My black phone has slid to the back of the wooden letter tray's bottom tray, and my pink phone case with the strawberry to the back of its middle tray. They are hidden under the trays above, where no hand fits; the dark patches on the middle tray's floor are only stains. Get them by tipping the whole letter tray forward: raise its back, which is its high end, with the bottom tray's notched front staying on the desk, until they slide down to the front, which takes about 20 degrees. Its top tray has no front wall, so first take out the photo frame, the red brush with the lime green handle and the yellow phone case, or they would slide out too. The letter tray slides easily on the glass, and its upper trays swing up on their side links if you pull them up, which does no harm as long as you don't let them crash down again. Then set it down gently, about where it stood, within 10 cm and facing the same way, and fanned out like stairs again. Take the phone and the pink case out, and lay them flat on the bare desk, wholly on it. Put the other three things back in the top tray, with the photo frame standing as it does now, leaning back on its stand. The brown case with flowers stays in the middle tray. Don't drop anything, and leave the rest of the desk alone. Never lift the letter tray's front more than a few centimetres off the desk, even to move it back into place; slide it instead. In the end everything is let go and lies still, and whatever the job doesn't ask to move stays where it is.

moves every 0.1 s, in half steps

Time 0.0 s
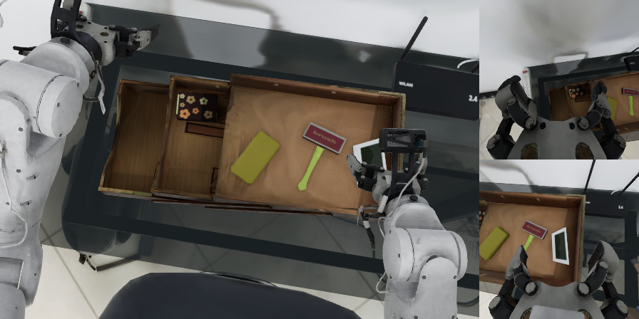C576 R566715306498561579600504499121e564704183 L451672352523556579596501472120e407687249

R500500500497494497500
R502498500494488493500
R506496500486478485500
R511494501479468476500
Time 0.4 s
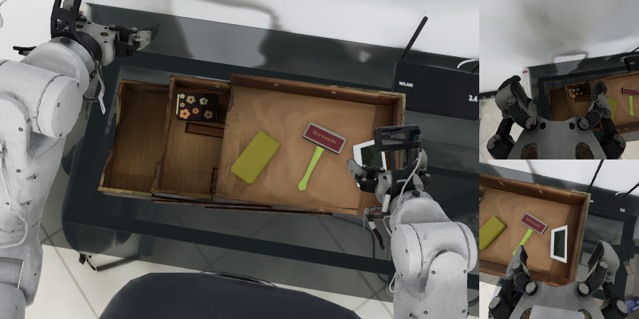C576 R566716305493568573599497512121e570703187 L451672352523556579596501472120e407687249

R512488505478462472500
R511488503478460472500
R514488505478460472500e595448558
R514488505477460473500e598438562
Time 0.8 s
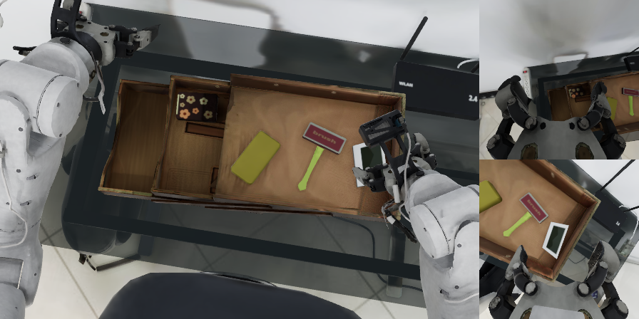C576 R567714304487581557589484543121e586695198 L451672352523556579596501472120e407687249

R519490501476460469500
R516490504476460471500
R515492502476460471500e594384563
R519494503478460469500e574382564
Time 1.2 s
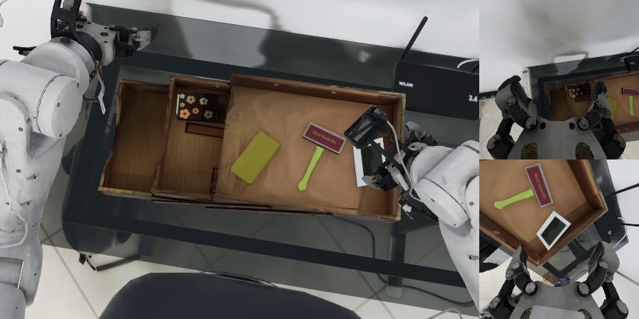C576 R568714303490592537567479571121e604677211 L451672352523556579596501472120e407687249

R519496503478460469500
R516498504478460469500
R512500505478460471500
R512502505476460471500
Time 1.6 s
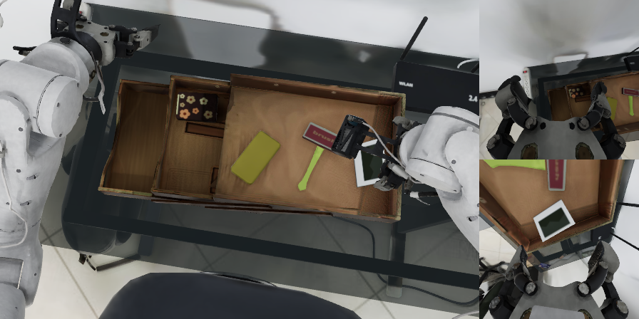C576 R570715303501598518537483591121e609658224 L451672352523556579596501472120e407687249

R510504506476460469500e491410568
R508504506478460469500
R507504504478462472500
R507504502479464474500
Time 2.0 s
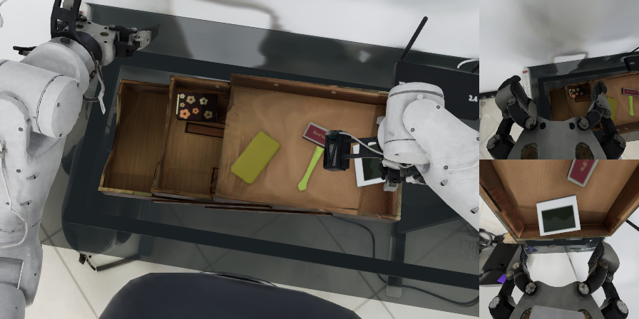C576 R570717302518598503506496600121e605644236 L451672352523556579596501472120e407687249

R507502504485474481500
R505500505492484485500
R505500503496494493500e489476513
Re495484505
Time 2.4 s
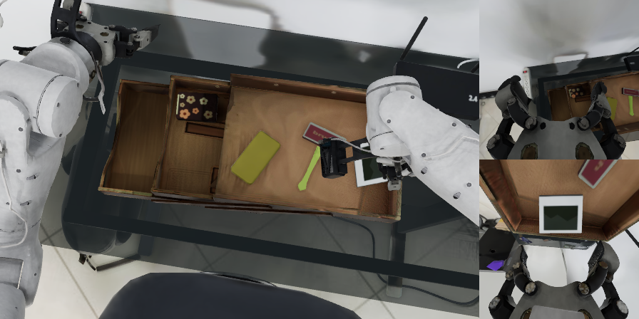C576 R571718303525597500496501600121e601638242 L451672352523556579596501472120e407687249

R504498501
hold
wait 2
R500524502
R501548504
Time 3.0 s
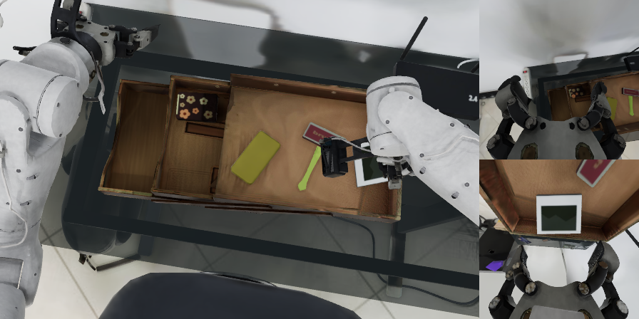C576 R572721303525597500496501600121e600638242 L451672352523556579596501472120e407687249

R500554498
R499544496e490496511
R500528498e491478513
R507512502
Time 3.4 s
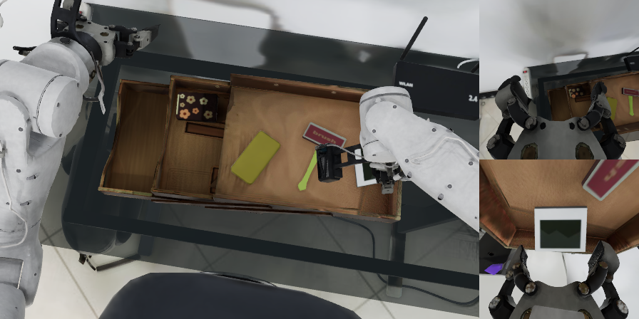C576 R571728303525597499496502600121e599639244 L451672352523556579596501472120e407687249

R505504503501500498460
R500502500500500500460
R500500500500500500460e494476508
R500502498500500500460e494476508
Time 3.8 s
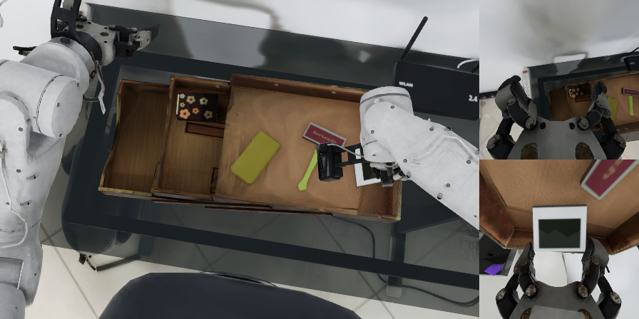C576 R571729303525597500496501600095e598637244 L451672352523556579596501472120e407687249

R502500500500500498460
R502502500500500500460
R500482500
R500462498
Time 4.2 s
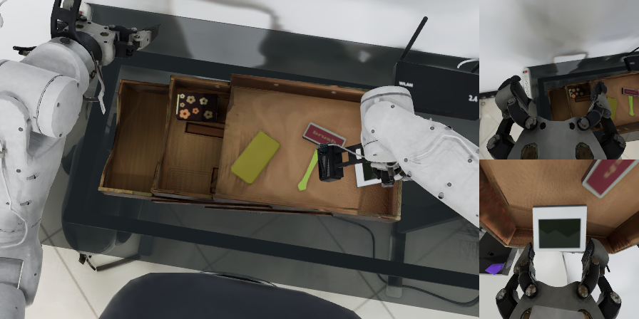C576 R571727303525597499497501600095e598634244 L451672352523556579596501472120e407687249

R500450502
R501450504e494446501
R501470504e493456504
R505486505
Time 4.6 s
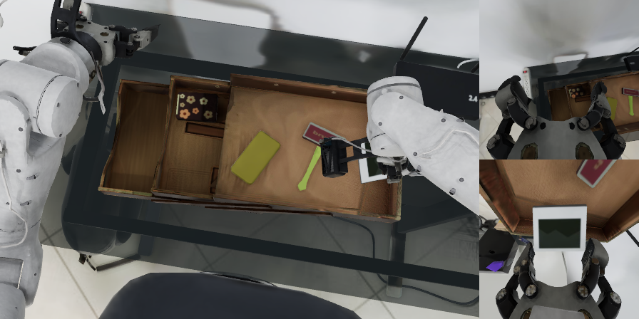C576 R571719303525597500496501600095e598627244 L451672352523556579596501472120e407687249

hold
hold
hold
R500466498 L512510491496502501500
R502434493 L522520482495504503500
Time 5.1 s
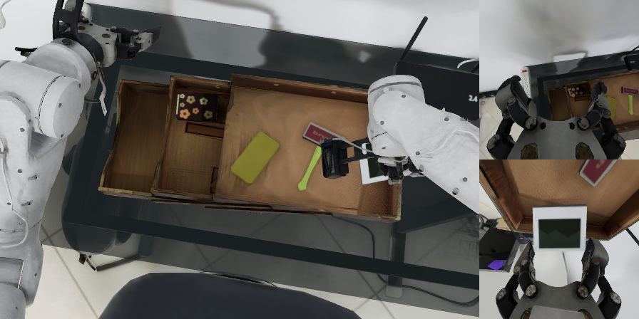C576 R571715302525597499496502600095e599625242 L452673351523558579596501471120e407687249

R523436461 L550542462487508507460
R542454423e548450430 L571566447480512509460e488494503
R552472398e555458409 L587576436478514510464e488490509
R557476392 L585574437477514514483
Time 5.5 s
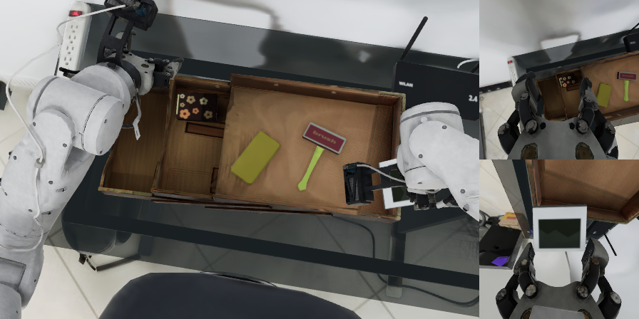C576 R580707286525597500496501600095e608617228 L466687340524570567593503464076e406686250

R555484391 L591570435477516514493
R551488394 L589572436478516512500e496472534
R543508409e536522398 L585574437478516512500
R534526423e525530413 L582574440479516514500
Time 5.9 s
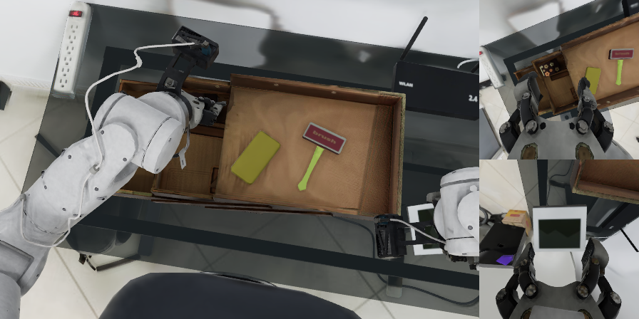C576 R590707266526597500496501600095e618621206 L484703327524582552589503454072e408683256

R526550442 L587572436477516514500e526464551
R518572456 L585572437477514514500e537466548
R509600469 L579568445481514513500
R503618479 L577566445481514513500
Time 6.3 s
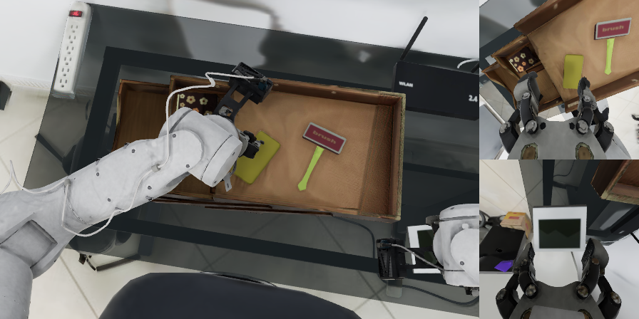C576 R593723260525597502496499600095e620629201 L502718314521591535583502444072e416678263

R502626485 L557548458486510510500e545486524
R503630487494500500490e484520576 L535530477491506506500
R503620487493498498490 L513512495
R503608489 L504502499
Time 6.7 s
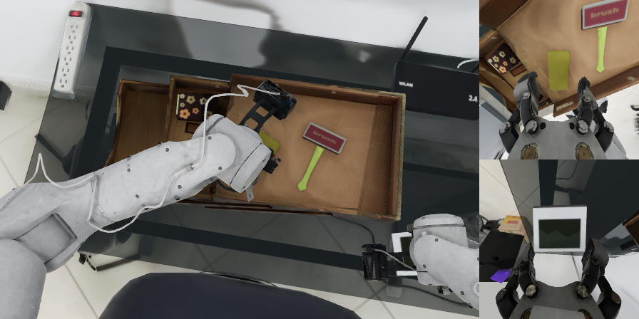C576 R593747259525597501496500600095e617632214 L508724309519594528581501441072e422677266

R502576493 Le488470524
R504550493 Le485464529
R501526498e498518507 L494498510
R501514498e500514500 L499500504
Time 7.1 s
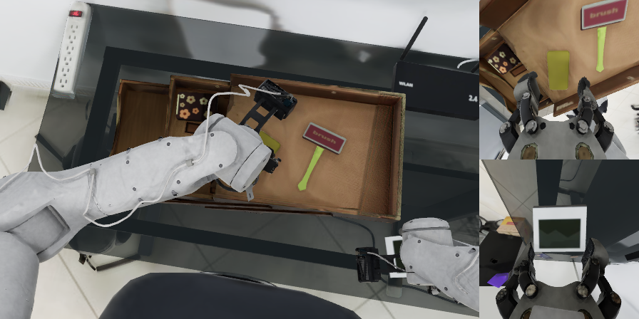C576 R593756258525597500495502600095e615637220 L508723309519594528581502441072e421672269

R502508500500502500526
R502504500500500500526 Le490472519
R502502501500500500522 Le490472519
R502500500500500500506 L494496510
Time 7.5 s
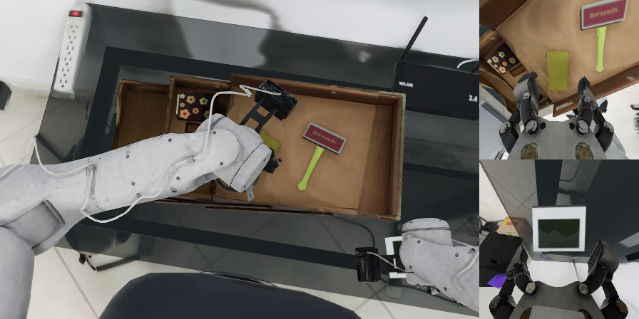C576 R593757258525597500496501600120e615637220 L508724309519594528581501441072e420669271

hold
hold
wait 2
L500518500
L500534500
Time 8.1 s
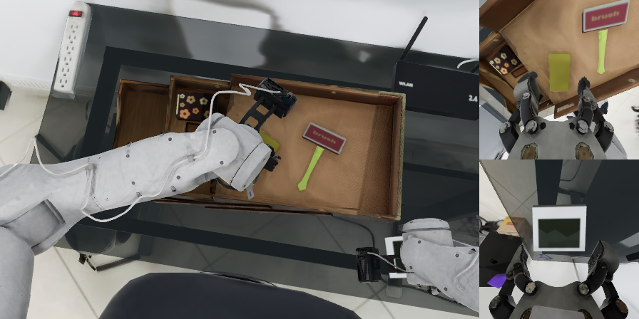C576 R594757258525597500496501600120e615637220 L508725310519594529581502441072e420670271

L499556494
L500566494
L498554492e500510494
L498538492e498502499
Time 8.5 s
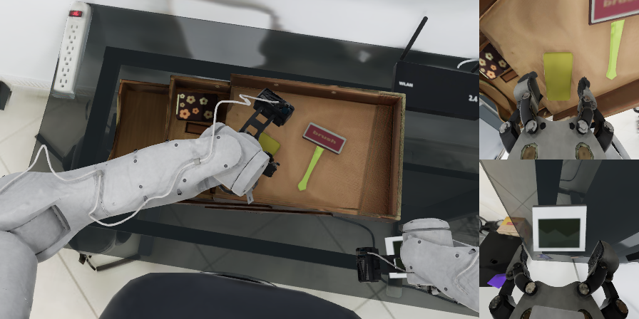C576 R594757258525597500496501600120e615637220 L508735309519594528581501441072e420673269

L498520499
L500510500
L501506496500500500460
L503506495500500500460
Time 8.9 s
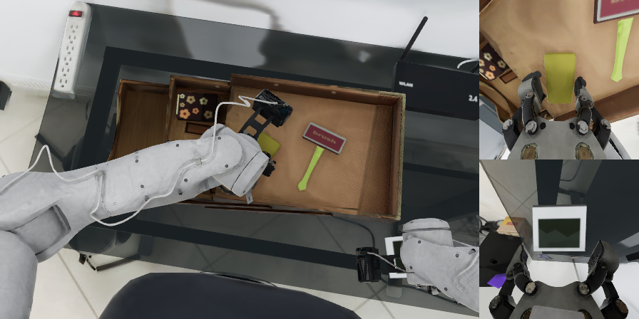C576 R594757258525597500496501600120e615637220 L508737310519594529581502441054e421673269

L503506495500500498460
L498508492498500500460
L496510491496500501460
L495510489496500501460
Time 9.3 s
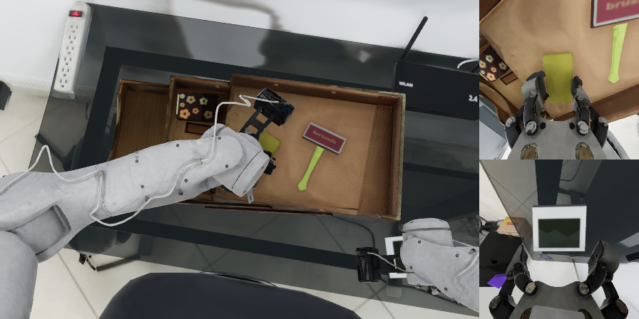C576 R594757258525597500496501600120e615637220 L509736311520593530581502442041e421672269

L495492489496500501460
L497474488497502503464
L500458494500502500483e495470520
L504450501e493466522
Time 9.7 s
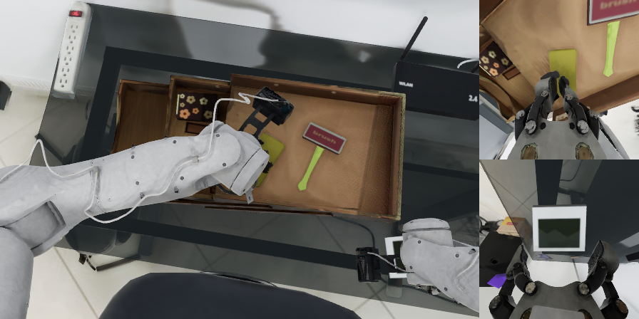C576 R594757258525597500496501600120e615637220 L508731309519594528581501442000e420670271

L500470502
L502488500
hold
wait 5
L500500500498500500540
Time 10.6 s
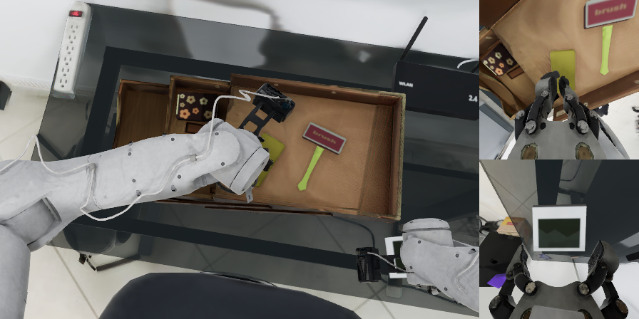C576 R594757258525597500496501600120e615637220 L508728309519594529581501441005e419667272

L500500500498500500540
L500500502500500500540
L500500502502500500540
L502500501497500503536
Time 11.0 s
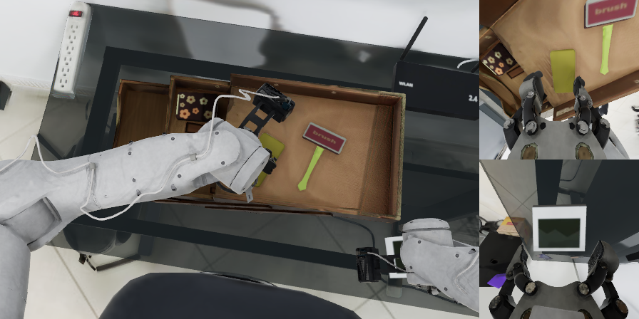C576 R594757258525597500496501600120e615637220 L508728309519594528581501441063e420666273

L504500499489498507522
L508500498479494516507e548464525
L510500498471494522500e570450532
L510504508473494523500
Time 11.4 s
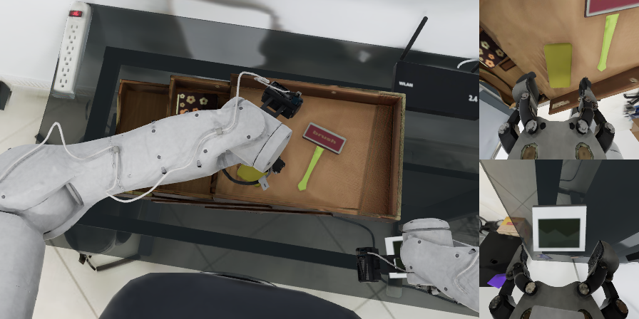C576 R594757258525597500496501600120e615637220 L509729307506599511582501443077e429661276

L508512508474492521500
L505530503485494512500
L501546504495498505500e525492500
L498546499e511492501
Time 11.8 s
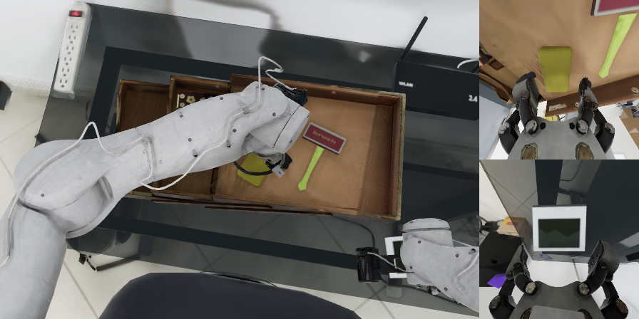C576 R594757258525597500496501600120e615637220 L511735306499600500584501446077e439658277

L493530506
L499516504
L500512500
L500510498500500500460e501486506
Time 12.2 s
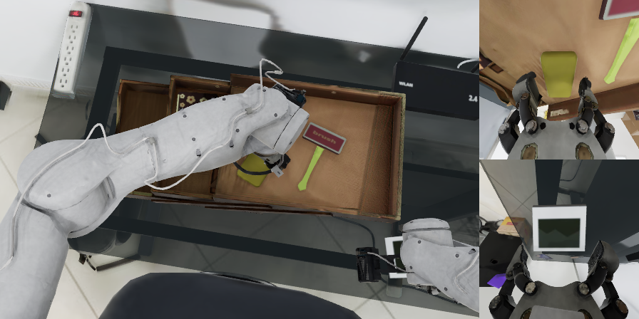C576 R594757258525597500496501600120e615637220 L511738307499600501584501446070e440658277

L499510496500500500460e500482508
L496502507502500501460
L497500505500500500460
L499500502500500500460
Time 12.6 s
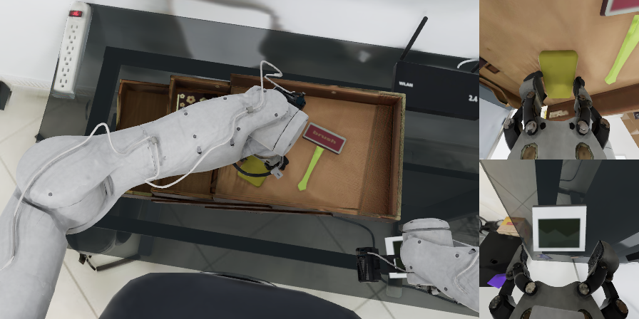C576 R594757258525597500496501600120e615637220 L510739307499600501584502446055e440656278

L499500502502500500460
L499482502
L500462502
L503452503
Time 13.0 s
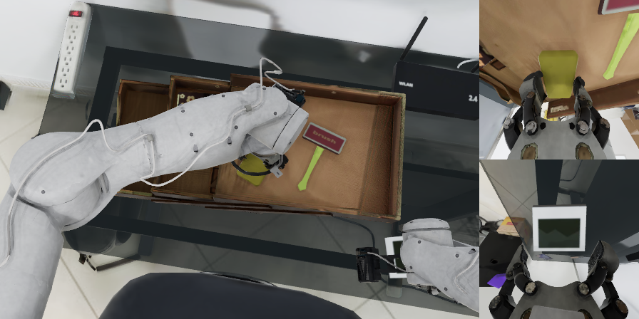C576 R594757258525597500496501600120e615637220 L510734307498600501584502446055e439654279

L503450503
L502470501e499468511
L503488503e503478505
L498500507
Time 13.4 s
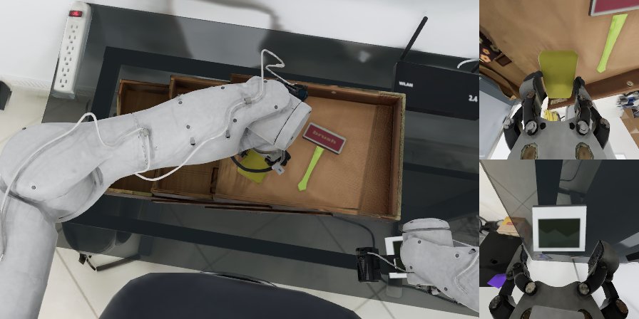C576 R594757258525597500496501600120e615637219 L510729307499600501584502446055e438649280

hold
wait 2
R500482500 L481502505
R500466500 L462502506
R499426504502502500460 L422504510
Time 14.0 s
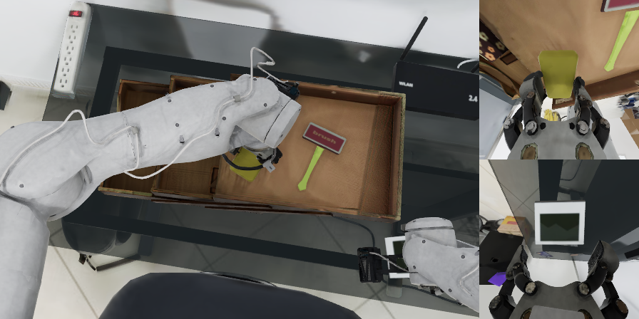C576 R594752257526597499496502600114e616635216 L504729308499600502584502446055e432648281

R499394502500502500460 L392506513e404480504
R490386517503502503460 L372508516e390476497
R483392529505504503468e510482458 L366504518
R469412547505508505480 L368504515
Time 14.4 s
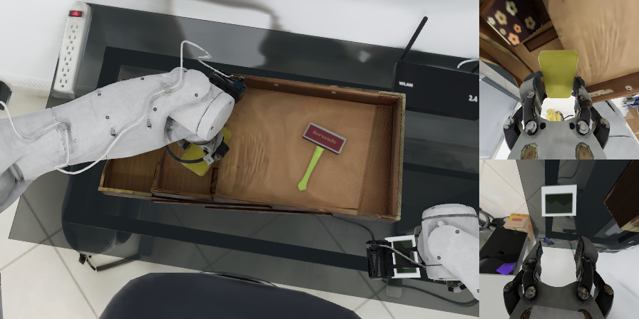C576 R591730260524597498499503600061e619630209 L479730312499600501584502446055e411645279

R455430559506510507492 L368504515
R443452576506514507500 L368506515
R432470590504516509500 L366508516
R423486596503518512500 L366508516
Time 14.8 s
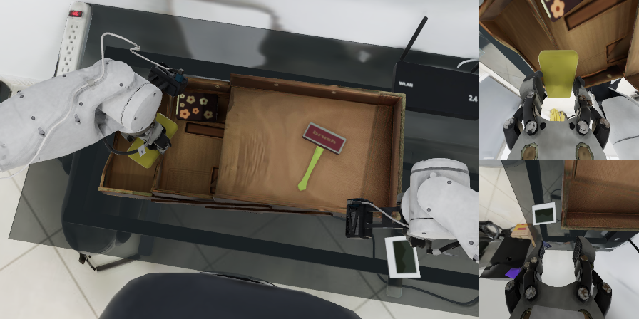C576 R577722275516599498510500599057e613624223 L451731316499600502584502445055e391642272

R419496601505520511500 L367508513
R417498602505520511500 L371510512
R414498600503520512500 L375510511
R414498600503520512500 L407508507
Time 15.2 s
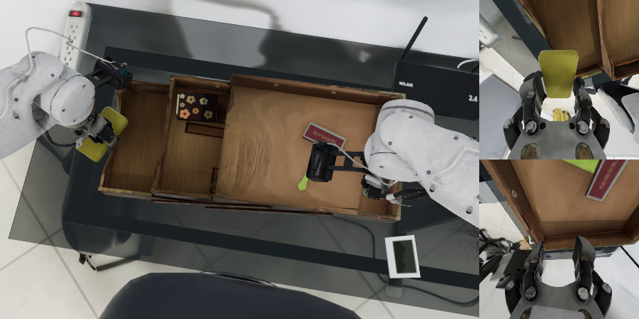C576 R560721295507600499525500597057e600624241 L426732319499600502584502445055e380639263

R414498600503522512500 L439508503
R412498601503522512500 L473506499
R413498603503522512500 L489506497
R432520579503520512500 L499504496
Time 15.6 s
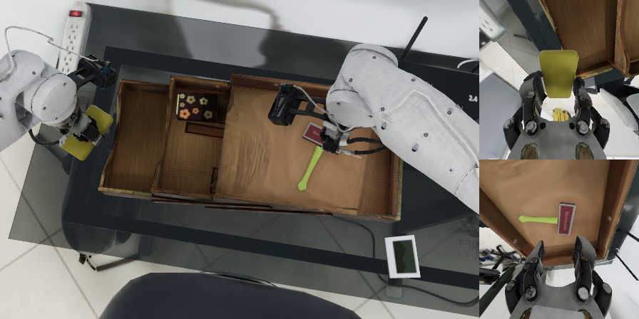C576 R542720316498600500540501592057e584628254 L421732320499600502584502446055e377638261

R453540558503518512500 L499504496
R478532526501512506500 L499504496
R494512508 L499504496
L499504496
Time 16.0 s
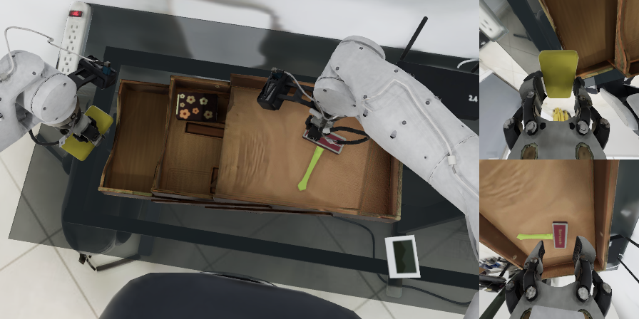C576 R537725321494600502546501589057e579632257 L421732320499600502584502446055e377638261

L500504498
hold
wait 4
R498516500
R498534500
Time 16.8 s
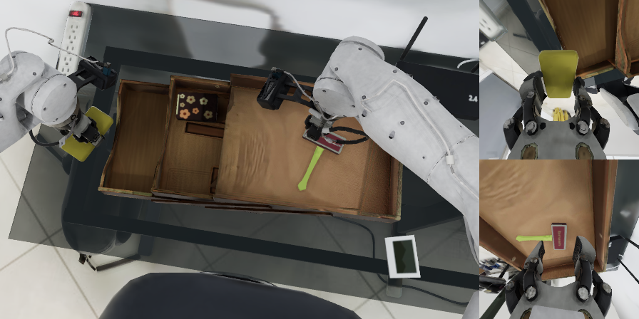C576 R537727321494600502546501589057e578633258 L421733319499600501584502446055e377639261

R501552496
R503560495
R501548496
R501532496
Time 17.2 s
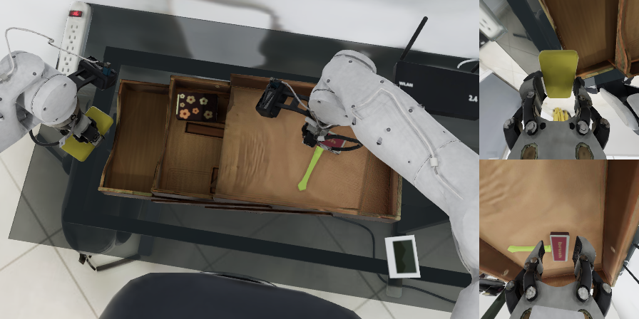C576 R537737321494600502546501589057e576638258 L421733319499600501584502446055e377639261

R502518500
R501512498
R500506498498500500460
R500504498498500500460
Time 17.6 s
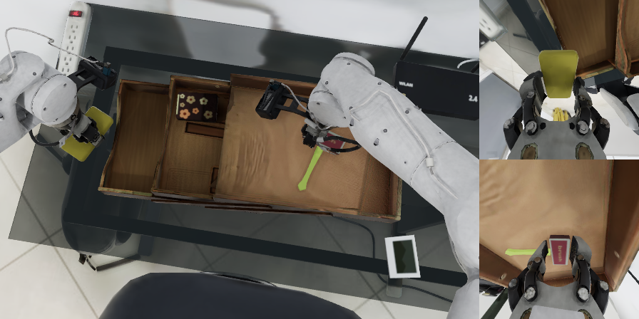C576 R537739321494600502546501589040e576640258 L421733319499600501584502446055e377639261

R502502500500500500460
R501500498500498498464
R501500498500498498464
R501502498500500500464
R501482498
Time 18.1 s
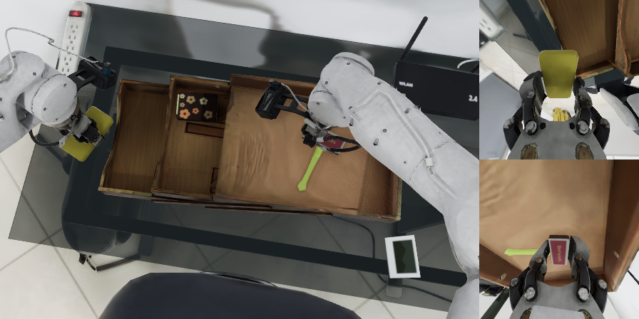C576 R537738321494600502546501589037e576639258 L421733319499600501584502446055e377639261

R501462498
R500450502
R499450502e515486494
R500470502e509496496
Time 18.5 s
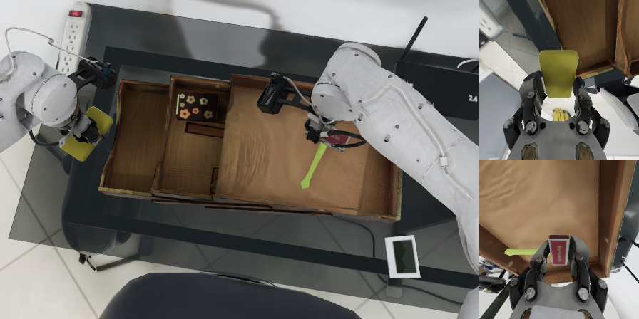C576 R538730321494600502546501589037e578636258 L421733319499600501584502446055e377639261

R498490500
hold
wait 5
R517488496500504500490
R537476491500508500490
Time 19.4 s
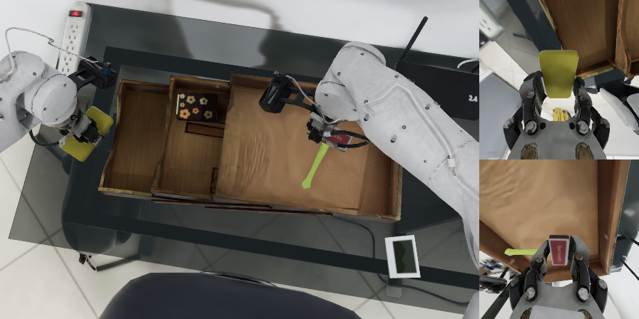C576 R540728320494600502548502588037e581635256 L421733319499600501584502446055e377639261

R575460485500516498490
R598450479500520500490
R616462477502522500490
R619480474500524500490
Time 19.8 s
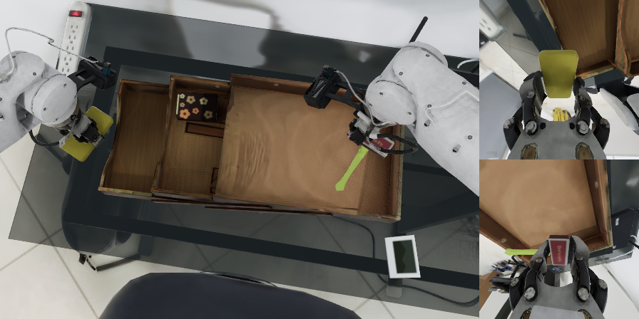C576 R560720316494600503560501580037e595630247 L421733319499600501584502446055e377639261

R624498470500524500490e566510442
R624504470500522500490e561516439
R622508467498522500490
R622506469500524500490
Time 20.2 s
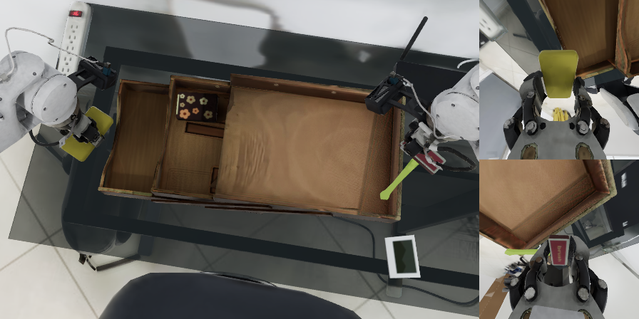C576 R585721310495600503572502569037e606632236 L421733319499600501584502446055e377639261

R623510473500526500490
R617516474500524500490
R599534477500524500490
R583552479500524498490
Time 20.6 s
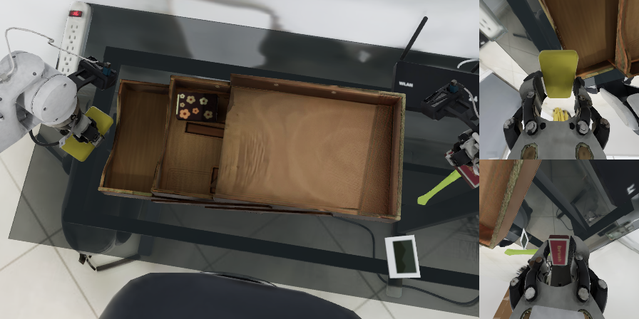C576 R607725305495600505583501556037e611635229 L421733319499600501584502446055e377639261

R560576483498524499490
R544592487498524500490e492552508
R522614488498522500490e484566517
R506626492498524500490
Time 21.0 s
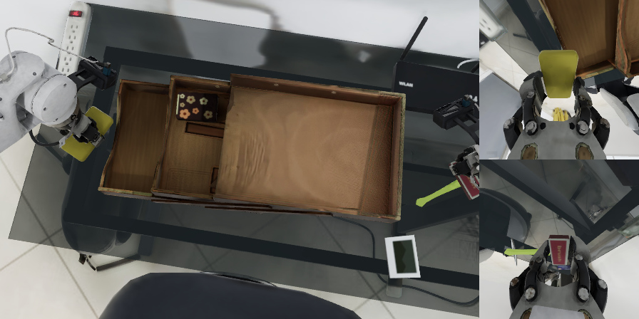C576 R615745304496600506591501540037e608644231 L421733319499600501584502446055e377639261

R498622492498520499490
R500612494498518499490
R500580494498510500490
R501554496498506500490
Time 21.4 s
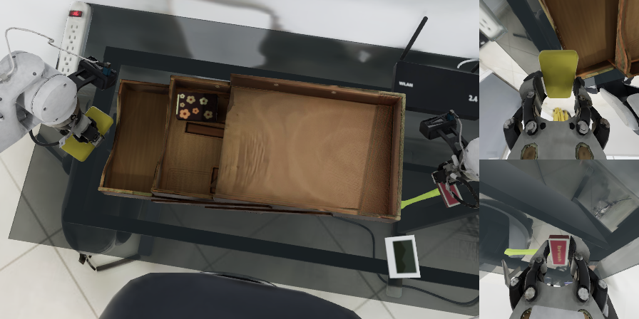C576 R615764303497600505595502531037e601655236 L421733319499600501584502446055e377639261

R502528500
R500516498
R500506500500500500521
R500504500500500500521
